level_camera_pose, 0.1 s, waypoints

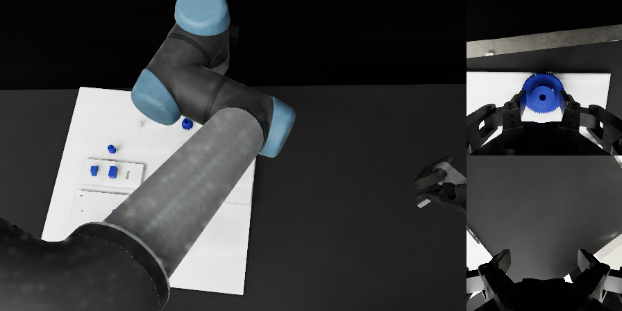R 271 539 117, 2 100 1, 77 -1 -64, 85. L -44 809 416, 0 100 0, 99 0 -10, 44. Camera 848, 0 93 36, 100 0 0
R568635279502600501577499436085 L489702354500600500599500490044

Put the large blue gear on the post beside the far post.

L489703354500600500599500489044
